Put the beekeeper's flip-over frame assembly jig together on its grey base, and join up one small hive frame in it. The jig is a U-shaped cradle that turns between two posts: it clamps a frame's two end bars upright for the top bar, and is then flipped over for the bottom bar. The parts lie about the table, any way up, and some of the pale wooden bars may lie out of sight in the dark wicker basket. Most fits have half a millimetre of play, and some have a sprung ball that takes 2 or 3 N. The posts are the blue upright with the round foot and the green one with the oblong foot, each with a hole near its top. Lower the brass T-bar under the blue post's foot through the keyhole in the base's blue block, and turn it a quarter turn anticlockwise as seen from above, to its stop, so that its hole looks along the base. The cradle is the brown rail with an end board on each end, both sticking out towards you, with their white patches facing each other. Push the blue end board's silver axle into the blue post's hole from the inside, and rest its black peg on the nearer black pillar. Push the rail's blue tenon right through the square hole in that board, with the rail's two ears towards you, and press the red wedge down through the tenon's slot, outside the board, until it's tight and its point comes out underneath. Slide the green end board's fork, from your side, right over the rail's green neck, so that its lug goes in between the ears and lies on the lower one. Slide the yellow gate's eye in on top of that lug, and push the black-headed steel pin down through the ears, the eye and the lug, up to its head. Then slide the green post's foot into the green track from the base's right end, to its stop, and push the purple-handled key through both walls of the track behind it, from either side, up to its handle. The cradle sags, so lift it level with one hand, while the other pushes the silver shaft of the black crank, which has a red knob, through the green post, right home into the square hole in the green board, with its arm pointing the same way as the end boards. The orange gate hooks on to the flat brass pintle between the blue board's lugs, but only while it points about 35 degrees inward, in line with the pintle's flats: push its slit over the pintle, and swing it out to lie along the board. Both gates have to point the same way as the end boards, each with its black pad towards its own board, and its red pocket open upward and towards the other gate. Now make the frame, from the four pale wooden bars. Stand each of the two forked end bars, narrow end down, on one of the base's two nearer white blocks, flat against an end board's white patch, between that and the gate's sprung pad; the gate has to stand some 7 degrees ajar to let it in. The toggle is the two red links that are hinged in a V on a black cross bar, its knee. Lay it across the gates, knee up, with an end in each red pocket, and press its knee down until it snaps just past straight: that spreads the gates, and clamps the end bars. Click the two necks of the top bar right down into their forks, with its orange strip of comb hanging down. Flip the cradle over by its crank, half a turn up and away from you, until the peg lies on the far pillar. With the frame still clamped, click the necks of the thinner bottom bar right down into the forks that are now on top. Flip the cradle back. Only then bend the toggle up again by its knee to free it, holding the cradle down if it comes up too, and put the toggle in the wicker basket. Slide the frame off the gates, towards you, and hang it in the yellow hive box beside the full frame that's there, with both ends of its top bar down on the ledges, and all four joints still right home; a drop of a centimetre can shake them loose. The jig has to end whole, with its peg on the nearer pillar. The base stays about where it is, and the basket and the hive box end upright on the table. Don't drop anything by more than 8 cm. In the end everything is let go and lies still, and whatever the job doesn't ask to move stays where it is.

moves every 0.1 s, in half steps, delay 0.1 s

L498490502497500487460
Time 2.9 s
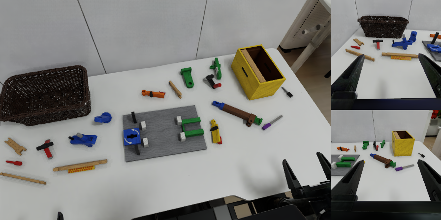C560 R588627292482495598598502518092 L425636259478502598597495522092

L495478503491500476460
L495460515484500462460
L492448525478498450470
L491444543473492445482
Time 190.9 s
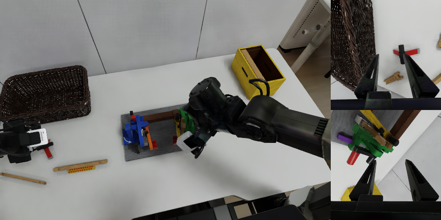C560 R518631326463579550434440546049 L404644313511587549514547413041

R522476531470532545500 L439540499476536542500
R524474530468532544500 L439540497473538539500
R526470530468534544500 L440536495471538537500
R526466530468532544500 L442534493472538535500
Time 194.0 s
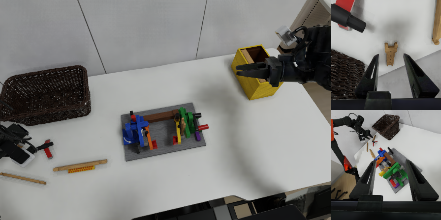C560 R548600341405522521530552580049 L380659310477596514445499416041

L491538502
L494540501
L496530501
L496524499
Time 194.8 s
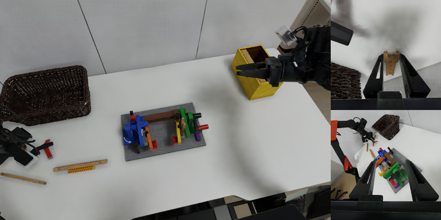C560 R548600341405522521530552580049 L377666310477596513445499416025

L502502500500500500490
L502502498500500498490
L502490498
L502476500
L502466500
L499462506
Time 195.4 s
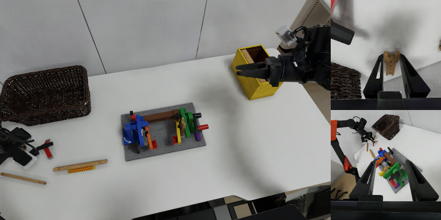C560 R548600341405522521530552580049 L378665310479597512445498416025

L499472506
L499484506
L499492504
L500494502
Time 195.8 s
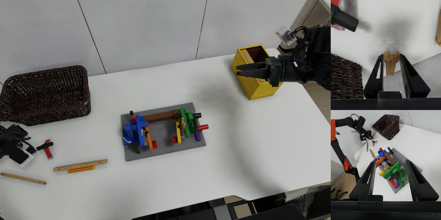C560 R548600341405522521530552580049 L377661310478597513445499416025

L500494502
L501494504
L500494502
L500496502
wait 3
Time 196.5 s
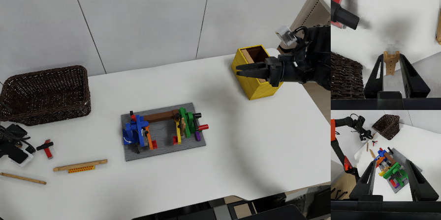C560 R548600341405522521530552580049 L377661310478597513445499416025

L515482479
L527464459
L565450467513492488490
L593448488524484477490
L612460521528482465490
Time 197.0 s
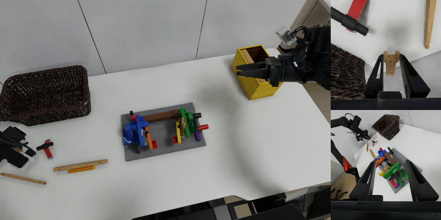C560 R548600341405522521530552580049 L385654306483597519450508414025

L614472548532478458490
L615476554527480451490
L617474546522482447490
L617464538516484448490
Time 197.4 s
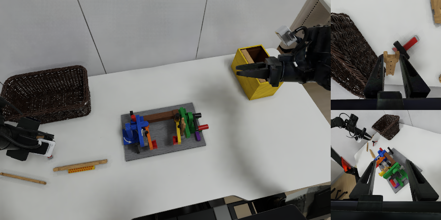C560 R548600341405522521530552580049 L409647315510592538474539412025

L620460531512488445490
L620454520506490444490
L620452512502494443490
L619446500496498442490
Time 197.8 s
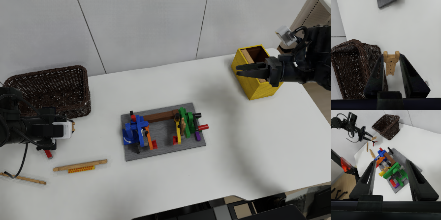C560 R548600341405522521530552580049 L433638321541578547504550413025

L617446489491500441490
L613442478484504441490
L611440469482508443490
L605438460475514445490
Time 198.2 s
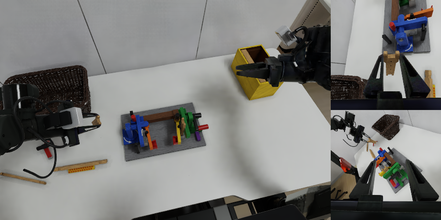C560 R548600341405522521530552580049 L456625318571556542525535410025

L603440451471518446490
L596456466469520454490
L593472478472524461490
L569512513482516478490
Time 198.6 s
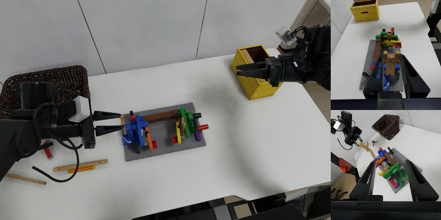C560 R548600341405522521530552580049 L476612311592532523522507403025

L546550541493506494490
L523558534
L513550515
L505528505
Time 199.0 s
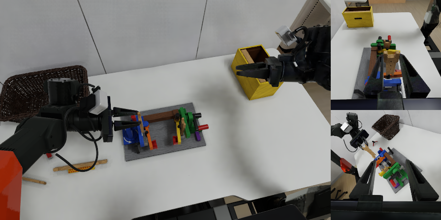C560 R548600341405522521530552580049 L484618316595526517517500402025

L502514500
L502508500
L502508500
L502508500
L502508500
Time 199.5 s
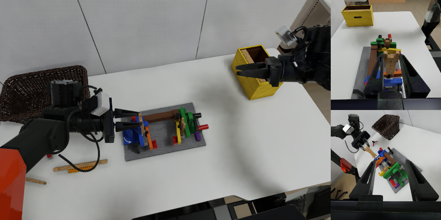C560 R548600341405522521530552580049 L485620316595526517517500402025

L500506500
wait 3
L500504502
L498508502500500502490
L498510502
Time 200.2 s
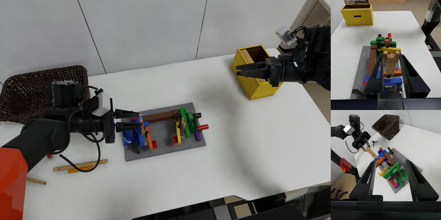C560 R548600341405522521530552580049 L485621316595527517517500402025

L500510502
L500508502
L498510500
L498508500
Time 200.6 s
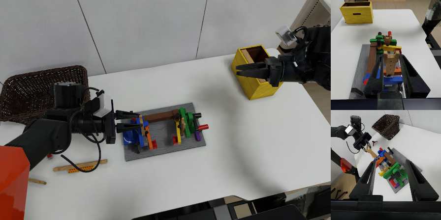C560 R548600341405522521530552580049 L485623316595528517517499402025

L500508500
L500510502
L500512500
L500512500
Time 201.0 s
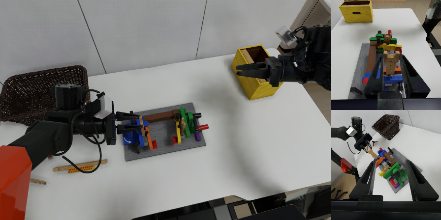C560 R548600341405522521530552580049 L485625316595528517518499402025

L500514500
L500516500
L500514500
L500514500
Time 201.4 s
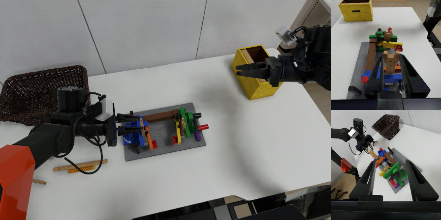C560 R548600341405522521530552580049 L485627316595528517518500402025

L500514500
L500514500
L500514500
L500514500
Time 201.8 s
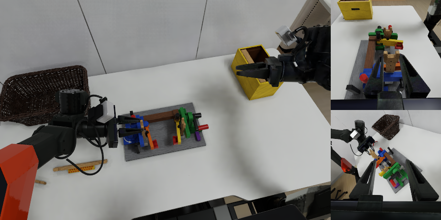C560 R548600341405522521530552580049 L484630316595528517518500402025

L500512500
L500512500
L500514500
L500514500
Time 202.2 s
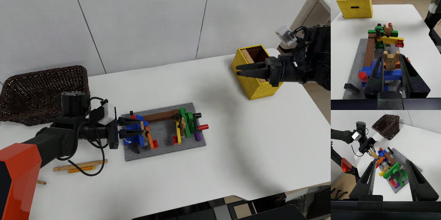C560 R548600341405522521530552580049 L484633316595528517518500402025

L498514500
L498514502
L498512502
L498514502
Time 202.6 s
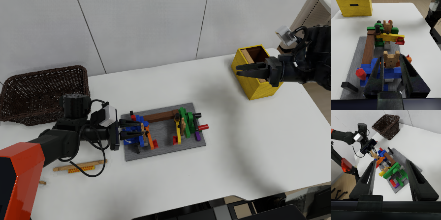C560 R548600341405522521530552580049 L484635316595528517518499402025

L498514502
L498512502
L498510502
L498508502
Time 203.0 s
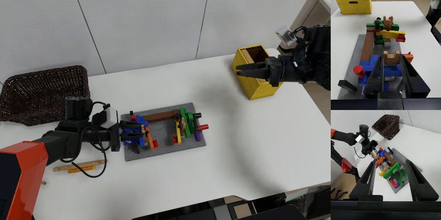C560 R548600341405522521530552580049 L484638316595528516517499402025

L498504502
L498504502
hold
hold
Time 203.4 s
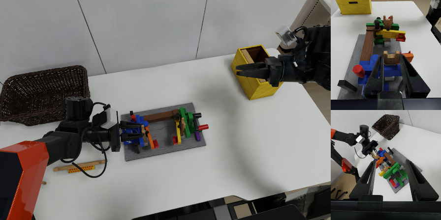C560 R548600341405522521530552580049 L485638316595527516517500401025

hold
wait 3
L498502500500498500514
L498502500500498500511
L500500500500500500507
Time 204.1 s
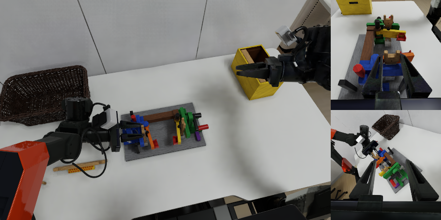C560 R548600341405522521530552580049 L484639316595528517518500402032

L502494500
L502494500
L502494500
L488490497
L477486495
L444490494492484508500
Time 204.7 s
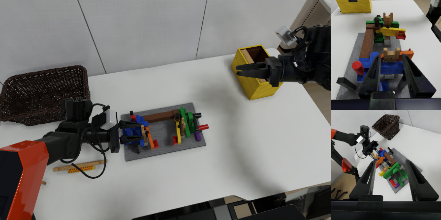C560 R548600341405522521530552580049 L483640316595528516517499402035

L422494493484468517500
L406500488481452520529
L406508481477446522529
L406516473477444522517
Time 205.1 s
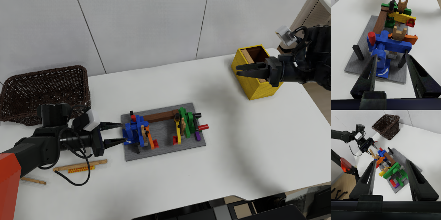C560 R548600341405522521530552580049 L468640315584542535542491410055

L406518473477442522500
L406524473478440518500
L407528477480440516500
L403532483482438515500
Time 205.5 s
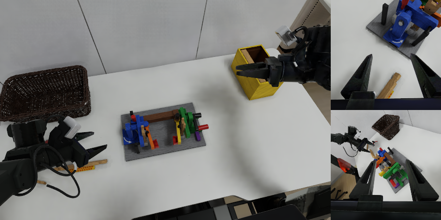C560 R548600341405522521530552580049 L448645311556561556577487437064

L405530487482438515500
L403528493487438513500
L404524499489438512500
L404522499494436509500
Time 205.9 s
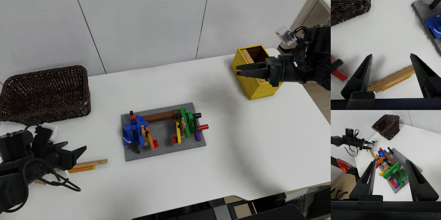C560 R548600341405522521530552580050 L428651310521572566598491480064

L406520500496438509500
L417516494498446508500
L428514492499452506500
L445510490501462506500
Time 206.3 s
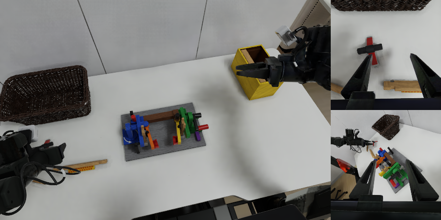C560 R548600341405522521530552580050 L409653310487573567597497523064

L455508490501470504500
L477506493500484502500
L493504496
L500504498
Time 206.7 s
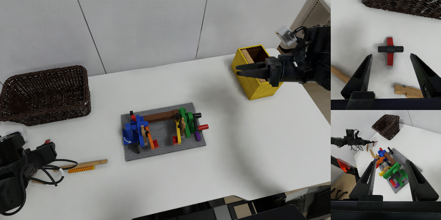C560 R548600341405522521530552580050 L402654309473572564592499539064

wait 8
L498514510502502500500
L494526519504504501500
L491534521
L489532520
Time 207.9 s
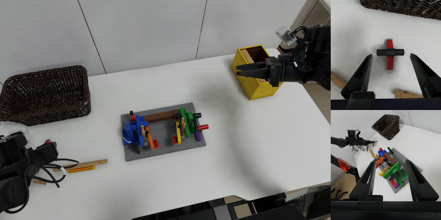C560 R548600341405522521530552580050 L401657311474571565592499539064

L492522519
L495516513
L496506507500502498474
L497500503500502498474
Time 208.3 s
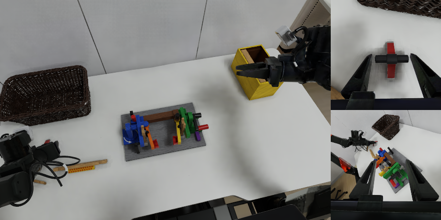C560 R548600341405522521530552580050 L400662314474572565592499538059

L497496503500500500486
L497496503502500500490
L499496504502500500490
L500498502502500500490
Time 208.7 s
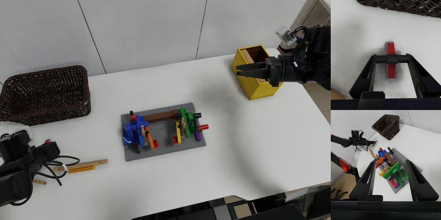C560 R548600341405522521530552580050 L400662314475572565592498538050

L500486502
L500472502
L500462502
L499456504
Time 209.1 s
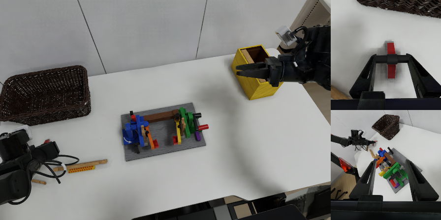C560 R548600341405522521530552580050 L400660314475573564592498538050

L499472504
L499484504
L502494500
L502496500
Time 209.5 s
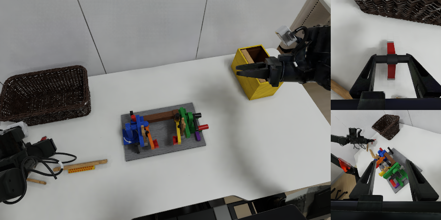C560 R548600341405522521530552580050 L400656314475572564592498538050

L502494502
L500496500
L500496500
hold
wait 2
